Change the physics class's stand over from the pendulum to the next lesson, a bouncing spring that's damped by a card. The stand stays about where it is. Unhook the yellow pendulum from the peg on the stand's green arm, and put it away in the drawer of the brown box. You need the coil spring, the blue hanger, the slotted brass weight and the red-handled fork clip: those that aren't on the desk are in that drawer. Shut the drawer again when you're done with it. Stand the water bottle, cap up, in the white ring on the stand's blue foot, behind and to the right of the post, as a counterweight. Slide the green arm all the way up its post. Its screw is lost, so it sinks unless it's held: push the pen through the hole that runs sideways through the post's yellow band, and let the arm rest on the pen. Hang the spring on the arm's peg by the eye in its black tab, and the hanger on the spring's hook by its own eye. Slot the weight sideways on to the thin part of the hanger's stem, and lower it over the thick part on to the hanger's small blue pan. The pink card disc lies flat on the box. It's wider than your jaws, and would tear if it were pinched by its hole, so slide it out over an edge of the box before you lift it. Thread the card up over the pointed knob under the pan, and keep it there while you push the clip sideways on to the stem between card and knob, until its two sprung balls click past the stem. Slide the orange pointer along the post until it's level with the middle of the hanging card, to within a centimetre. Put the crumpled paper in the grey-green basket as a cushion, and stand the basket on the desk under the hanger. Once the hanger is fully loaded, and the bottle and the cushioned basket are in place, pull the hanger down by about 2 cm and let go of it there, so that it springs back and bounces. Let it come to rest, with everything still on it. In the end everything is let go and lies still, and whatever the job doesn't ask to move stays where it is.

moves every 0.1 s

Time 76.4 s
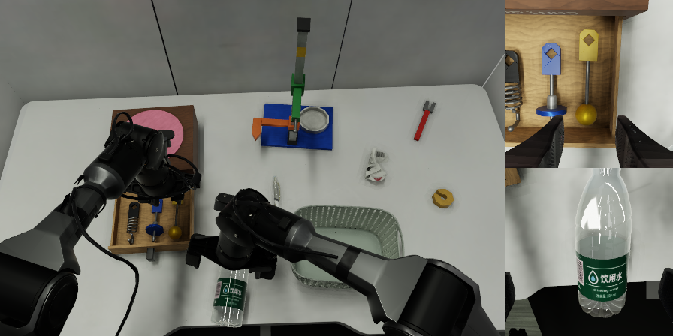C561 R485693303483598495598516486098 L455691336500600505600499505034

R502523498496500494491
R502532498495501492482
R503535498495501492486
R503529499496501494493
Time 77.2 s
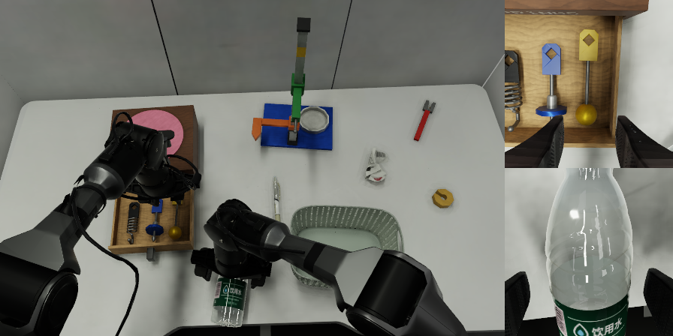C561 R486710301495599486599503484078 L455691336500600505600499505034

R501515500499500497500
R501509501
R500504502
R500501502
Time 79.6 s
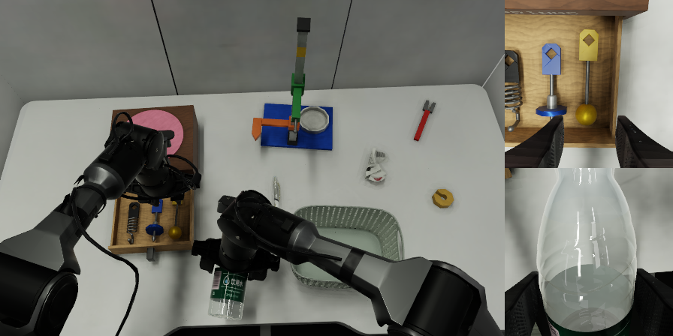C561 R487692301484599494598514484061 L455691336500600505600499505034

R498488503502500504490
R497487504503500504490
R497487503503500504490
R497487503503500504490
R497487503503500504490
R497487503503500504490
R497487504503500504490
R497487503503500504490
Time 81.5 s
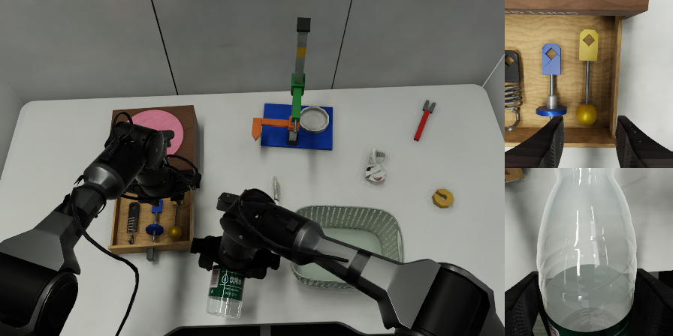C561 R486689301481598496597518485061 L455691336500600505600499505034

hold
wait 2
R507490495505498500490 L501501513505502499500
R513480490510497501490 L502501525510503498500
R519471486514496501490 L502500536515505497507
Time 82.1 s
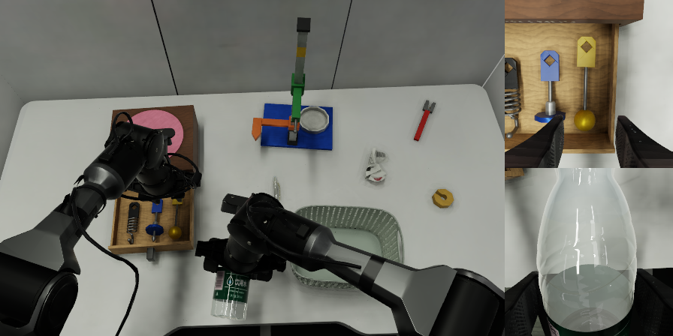C561 R489686299480598500597520488061 L455691338501599510600498504036

R520467485517495501490 L502499545519506497507
R518470486516496501490 L501500543518505498500
R520473492517496501490 L501498546519505498505
R522474498518495501490 L501496549520506498500
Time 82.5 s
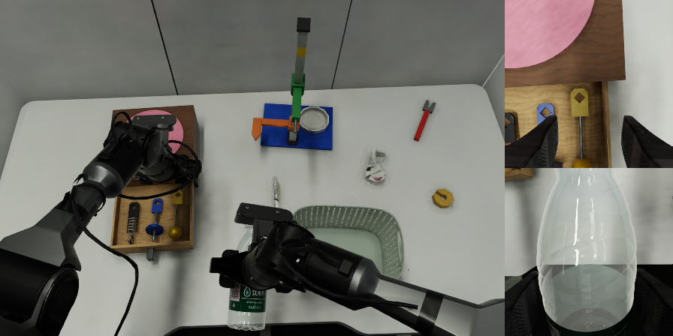C561 R496675295478596516597523497061 L456691350505596528600496497043

R518480502516496501490 L500496542517505499500
R518482509517496502490 L499492544518505499500
R519483515519495502490 L499489547520505499500
R515487514516496502490 L500490541518505499500
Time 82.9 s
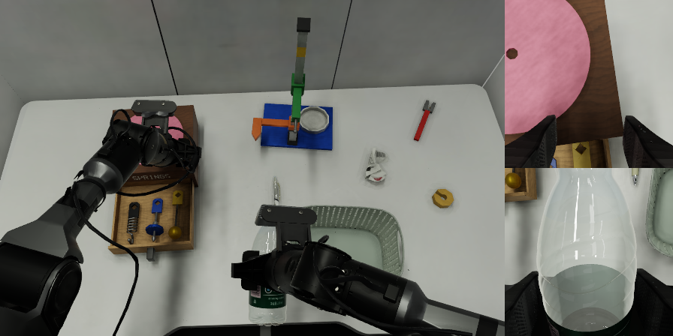C561 R504669297475592531597525506061 L456689362508589545599496490044

R516487520518495502490 L499487542520505500506
R519487526520494502490 L497485545521505501506
R515489523517495501490 L497488538518504501500
R517489529518495501490 L497486538519504501500
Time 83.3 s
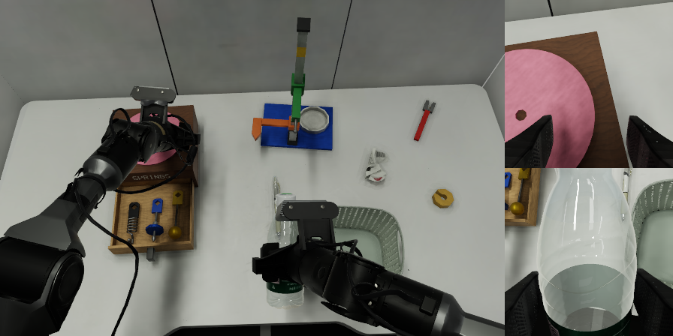C561 R510666303471585545596525515061 L456686373510579560599499485050

R518489534519494502490 L496484540521504502500
R515491529517494501490 L496485534518503501500
R515491532518494501490 L497484534518503502500
R516491535519494501490 L498482534520503502500
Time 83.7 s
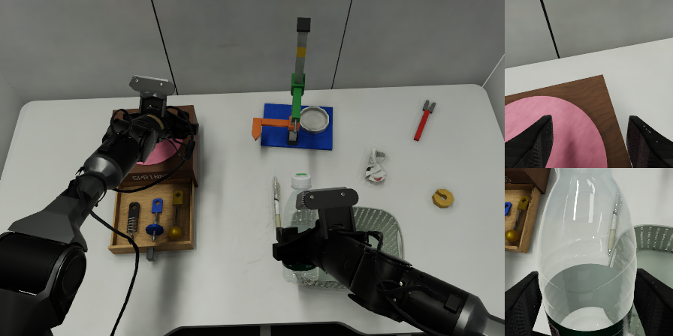C561 R516665312467576557594524523061 L455682382511568573598505481050

R513491533518494502490 L498483532519503502500
R514492535518493501490 L501483529518505500500
R513492538519492501490 L503484527518506499500
R513492537519492501490 L503484525517507499500
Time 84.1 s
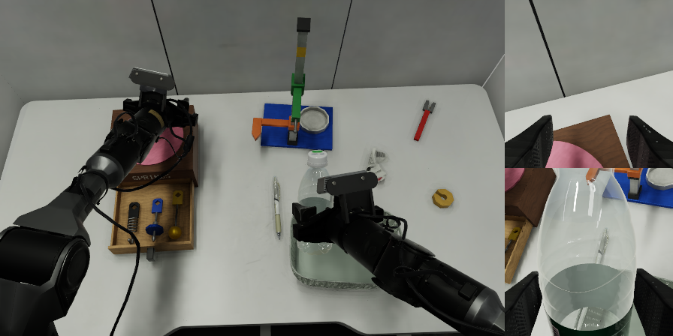C561 R523664323464564567593521530061 L455678390514554583597509477050

R512494539518492501490 L506484523517507500500
R511496540518492501490 L508484520517508500500
R511498542515491501490 L509484519518507500500
R504501528511494501490 L506488514513505499500
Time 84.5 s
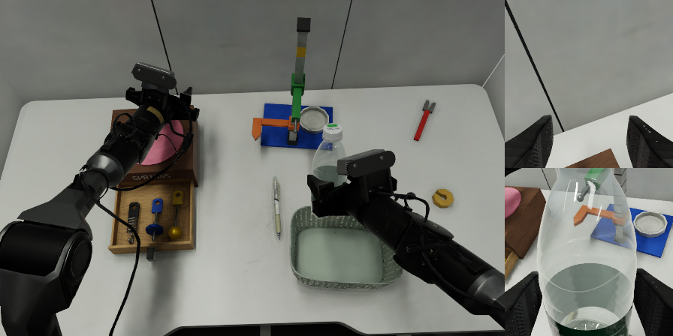C561 R530663336459551575591516539061 L458675395521541589594515470050

R497502514507496501490 L502492510508502499500
R499504519508496501490 L505494508508505497500
R504505531511496501490 L511494508510509497500
R509505541514496501490 L516494507511512496500
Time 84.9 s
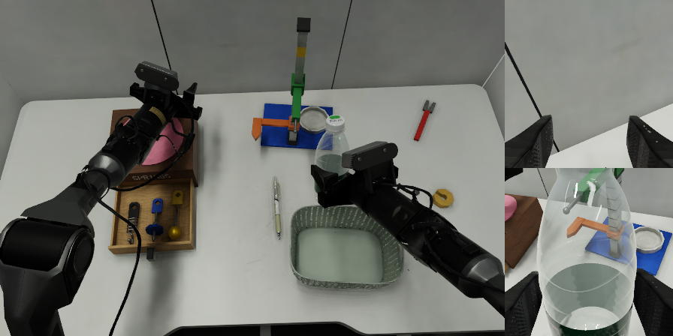C561 R532665343456546577589513543061 L461673397528534590592517465050

R505502531511497501490 L511496505508509497500
R502501531511495502490 L513498502507510496500
R502500536512495502490 L516499500507512496500
R504500544513494503490 L520500498508514495500
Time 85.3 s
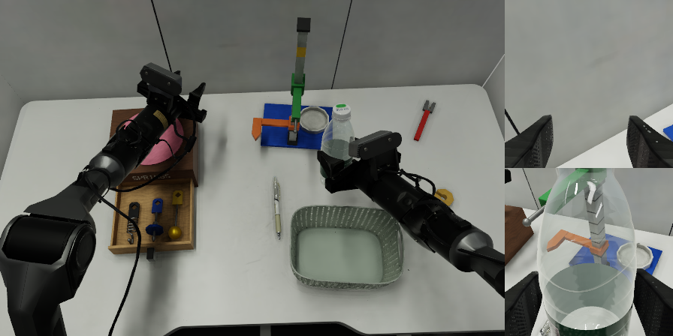C561 R535669354454539580588510546061 L466673397540526588588517455050

R501497532511495502490 L514501498506510496500
R501498532511495502490 L514502495505511495500
R501500536511495501490 L516504492504512495500
R502501542513495502490 L520508489503515495500
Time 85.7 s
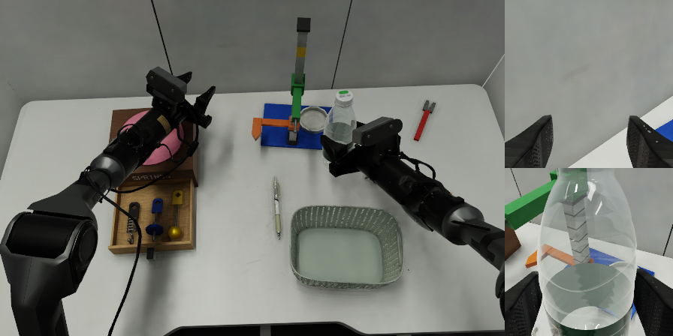C561 R538672364452532581587506549061 L472673395551520583582517445050

R501499531510496502490 L514508492501511496500
R501499531510495502490 L514509489500512495500
R501500536511495502490 L515509486500513495500
R501501541512494502490 L518510483500515494500
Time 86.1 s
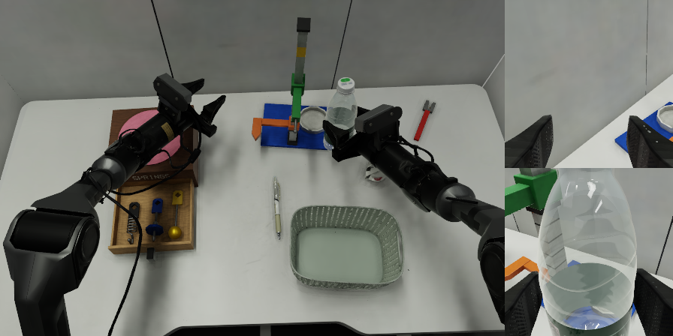C561 R540675376449526582586503552061 L478675391563517575574515434050

R499502543511495502490 L519513478499518494500
R495502544510496502490 L519515474497519494500
R492500536509496502490 L516514477497517494500
R485499534507496502490 L514515474496517494500
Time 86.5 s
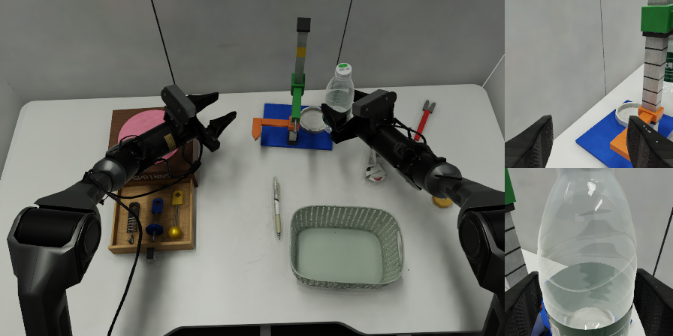C561 R540679389448520583585499553061 L484678383577515562561510421050

R480498532506497502490 L513515473495517494500
R482496525505497503490 L510511479495513495500
R481499520503498502490 L506509484496509496500
R481501518502498503490 L503507489497507497500
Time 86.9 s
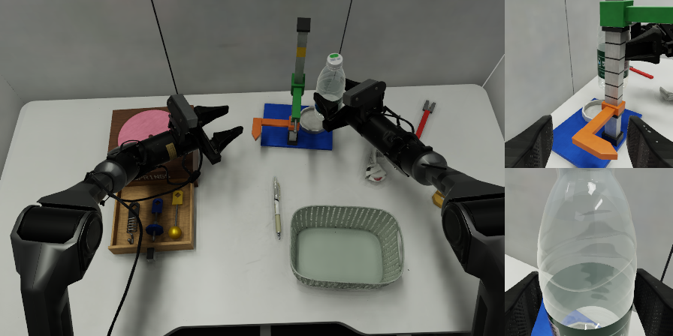C561 R536681397447517583584498554061 L488681377585514550550505413050

R482502518502498502490 L501507491497505497500
R486499512501498502490 L500506494497504497500
R489501507501498502490 L499504497498502498500
R491502504502498502490 L498503499
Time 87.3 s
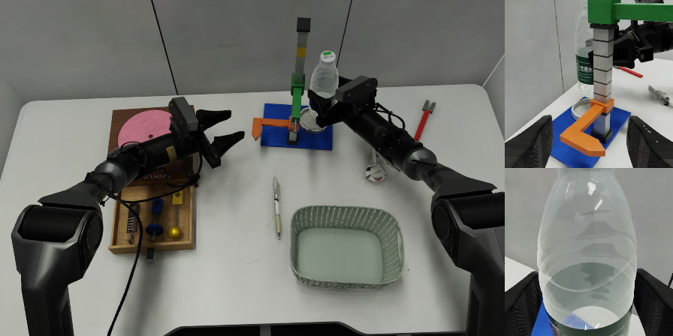C561 R534684401447518583584498554061 L489682375587514547547503412050

R491502503503498502490 L498503499
R491502502503498502490 L497502500
R491499502503498502490 L497502500
R491496502504498503490 L497502500
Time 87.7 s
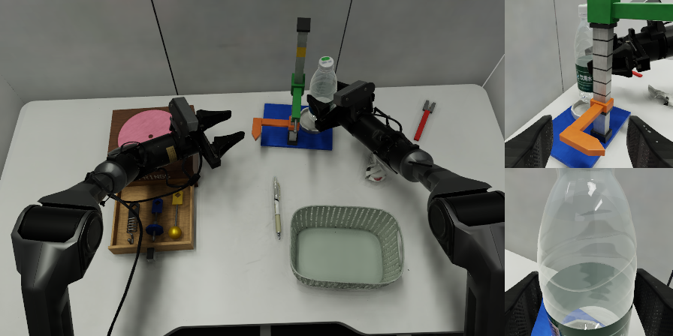C561 R534688401448520583584499554061 L489682375587514547547503412050

R491495502505498503490 L498502500
R491495502505498503490 L498502500
R491493501505497503490 L498502500
R491491501504497503490 L498502500
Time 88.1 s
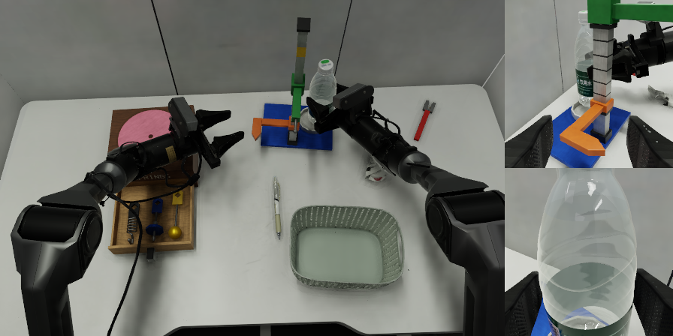C561 R534690401448520583584499554061 L489682375587514546547503412050

R491489501504497503490 L499502500
R491488501504498503490 L499502500
R491489501504498502490
R491489501504497502490
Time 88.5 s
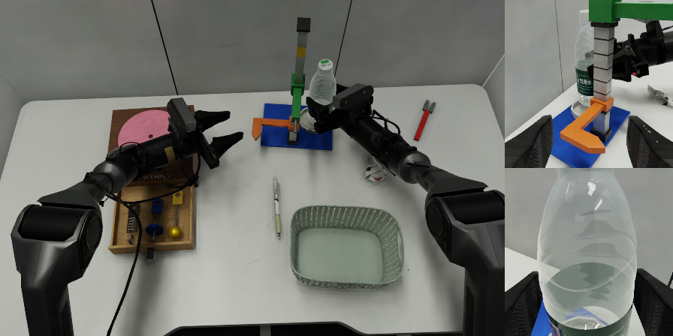C561 R534690401448520583584499554061 L488682375588514546546502411050

R491489501504497502490
R492489501504498503490
R492489501504498503490
R492489501504498502490
R492489501504498502490
R492490501504498503490
R492489501504497503490
R489490502505497503490
R486491503507498505490
R486491502507498504490
R486490502507498504490
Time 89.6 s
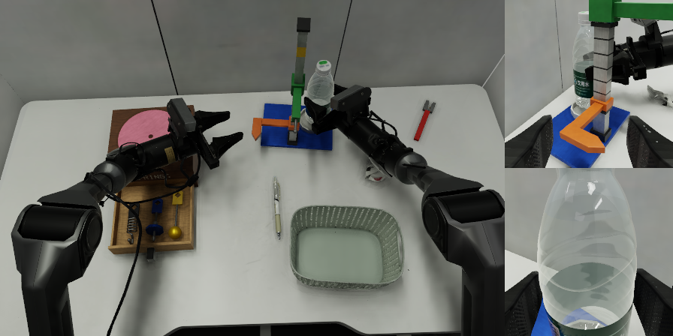C561 R533691401447517583584499554061 L488682375588514546546502411050

R486489502507497504490
R486488503508497505490
R486489503508498505490
R488488502507498504490
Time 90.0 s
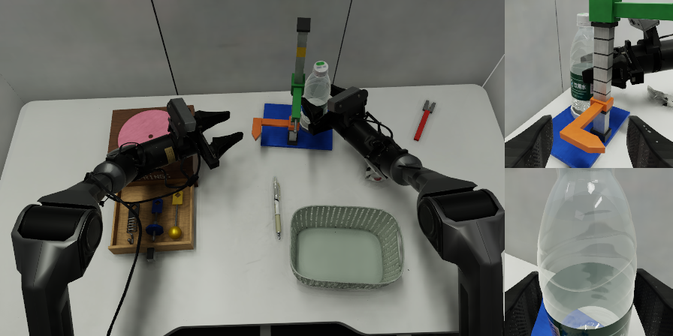C561 R531692402447514584584499554061 L488682375588514546547502411050

R490488501506498504490
R491487501505498503490
R492487501505498503490
R492487501505498503490
R492487501505498503490
R492487501505498503490
R492487501505497503490
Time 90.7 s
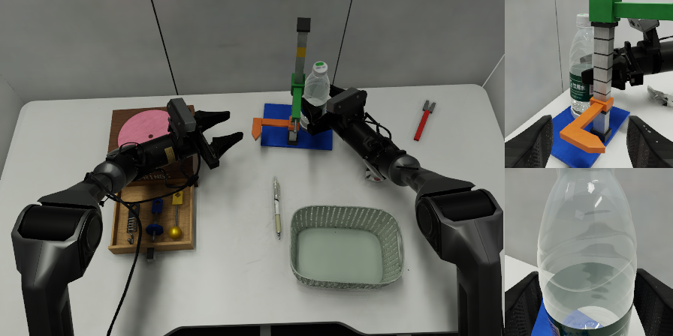C561 R530692402447513584584499554061 L488682375588514546547502411050

R491487501505497503490
R492489500504498502490
R493492499503498502490
R494494499502498501490
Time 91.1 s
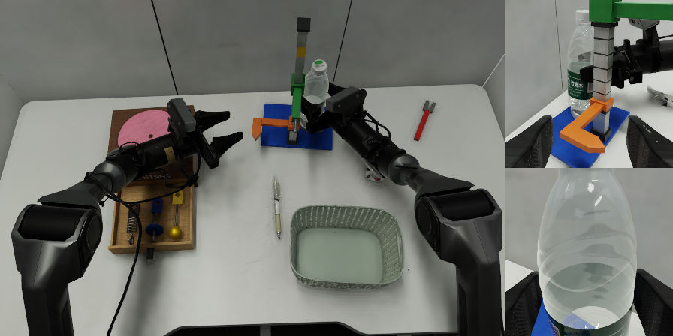C561 R530690402446511584584499554061 L488682375588514546547502411050

R495493500502498501490
R495493500502499502490
R495494500502499502490
R495493500502498501490
R495494500502498501490
R495494500502499502490
R496494500502499501490
R496494500502499501490
R496494500502499502490
R495494500502499501490
R498495499
R501497499
R503497498
R502497498
R501497498
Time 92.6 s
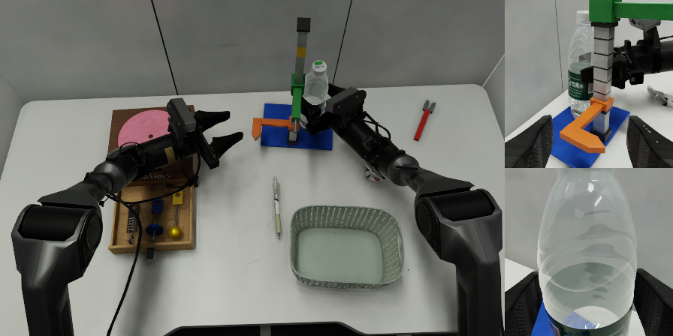C561 R530691402446511583584499555061 L488682375588514546547502411050

R500496499
R500495499
R499495499
R499496499
R499495499
R499495499
R500495499
R499496499
R499496499
R500495499
R499495499
R499501499501498501490
R500505499500498501490
R500510498499499501490
R500511498
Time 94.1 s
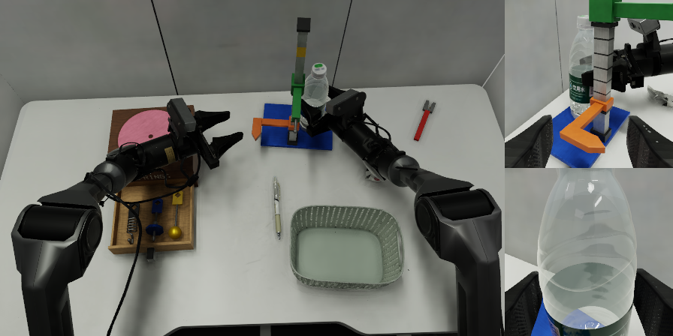C561 R530692402446512583584499555061 L488682375588514546547502411050

R499508499
R499507499499499501490
R499510499
R500512499
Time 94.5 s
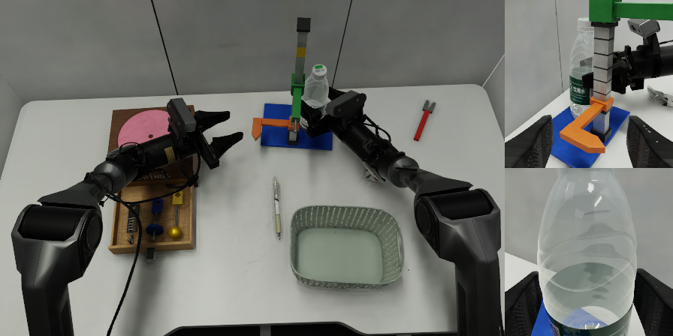C561 R530693402445511583583500555061 L488682375588514546547502411050

R500514498498499500490
R500517498497499500490
R500517499497500500490
R499516499497500500490
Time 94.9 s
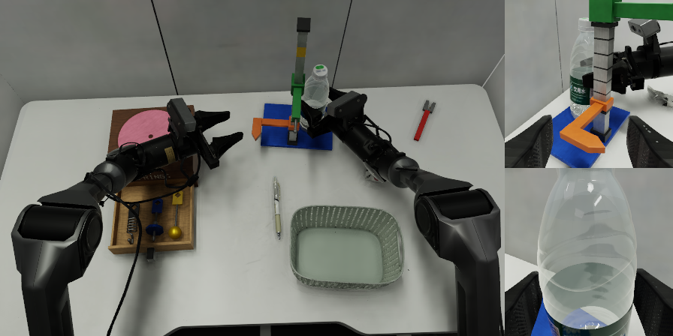C561 R530693402445510583583500555061 L488682375588514546547502411050

R500516499497500499490
R500516499497500499490
R500516499497500499490
R500517499497500499490
R500517499497500499490
R500516499497500499490
R500516499497500499490
R500516499497500499490
R500516499497500499490
R500516499497500499490
R500516499497500499490
R500515498496500499490
